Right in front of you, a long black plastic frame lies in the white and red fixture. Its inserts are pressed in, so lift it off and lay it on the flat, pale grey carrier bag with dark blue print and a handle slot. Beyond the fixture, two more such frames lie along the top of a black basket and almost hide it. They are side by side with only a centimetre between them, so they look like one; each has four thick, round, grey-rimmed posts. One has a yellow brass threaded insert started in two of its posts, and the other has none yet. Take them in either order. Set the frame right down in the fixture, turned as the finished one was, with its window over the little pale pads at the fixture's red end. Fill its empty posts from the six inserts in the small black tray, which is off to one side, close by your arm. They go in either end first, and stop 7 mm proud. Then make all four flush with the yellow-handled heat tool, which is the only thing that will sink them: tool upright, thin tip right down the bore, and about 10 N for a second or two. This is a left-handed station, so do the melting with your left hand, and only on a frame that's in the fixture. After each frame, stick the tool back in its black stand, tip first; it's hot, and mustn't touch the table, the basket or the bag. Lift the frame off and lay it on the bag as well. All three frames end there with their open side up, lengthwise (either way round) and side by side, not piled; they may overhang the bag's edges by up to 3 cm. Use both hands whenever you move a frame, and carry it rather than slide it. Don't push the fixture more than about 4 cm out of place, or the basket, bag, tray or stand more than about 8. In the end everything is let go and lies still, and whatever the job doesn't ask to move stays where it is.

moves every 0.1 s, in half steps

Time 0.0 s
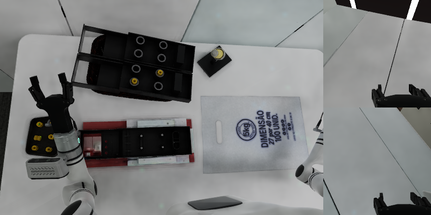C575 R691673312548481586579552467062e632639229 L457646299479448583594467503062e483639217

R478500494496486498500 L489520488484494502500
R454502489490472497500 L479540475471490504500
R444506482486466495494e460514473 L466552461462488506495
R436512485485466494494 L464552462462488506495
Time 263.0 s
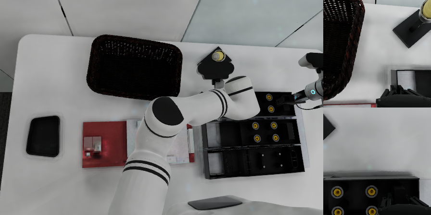C575 R646709304491600498599509506023e657603259 L569707299504599517600495506005e520606266

R501502502500500500515 L501500502500500500520
R501502502500500500515 L500500500500500500520
R498500501500500500511 L499500498500500500516
R496500501
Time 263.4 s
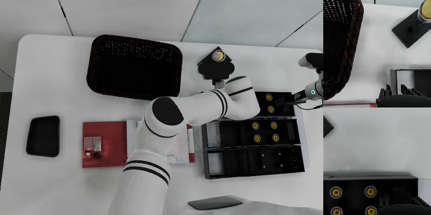C575 R646709304492600498600508506036e657602259 L569707299504599517600495506023e520606267

hold
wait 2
R498466501 L498468501
R498432501 L500436500
R508408487 L501412492500500500509
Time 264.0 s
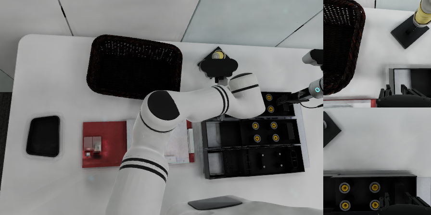C575 R644701304491600498599509506036e660598257 L569699298504599516600495506025e518602269

R511404472 L499404476500500500509
R516404461 L502402469500500500514
R519404461 L499402471501500502509
R516442478e524470472 L499440486503502500505
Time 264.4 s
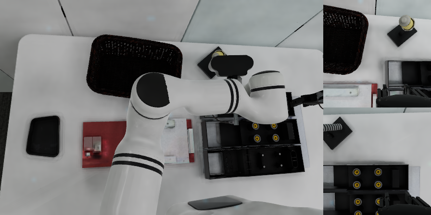C575 R645683297491600499599509507036e668586252 L569681292504599516600495506039e514593273

R514480492e509496486 L499480498
R505502494
R499502496
hold
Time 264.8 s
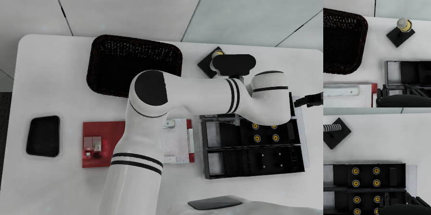C575 R646682297492600499599508506036e669586250 L569679292504599517600495506039e514592273

hold
hold
hold
hold
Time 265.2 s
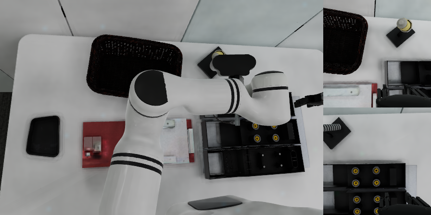C575 R646682297492600498599508506036e669586250 L569679292504599517600495506039e514592273

hold
hold
hold
hold
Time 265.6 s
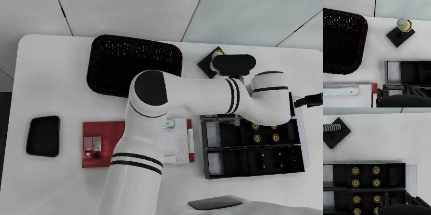C575 R646682296492600498599508506036e669586250 L569679292504599517600495506039e514592273

hold
hold
hold
hold
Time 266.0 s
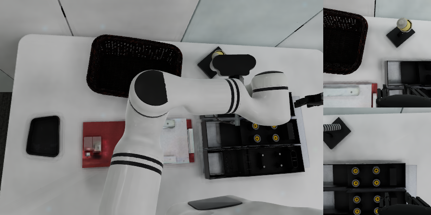C575 R646682296492600498599508506036e669586250 L569679292504599517600495506039e514592273

done
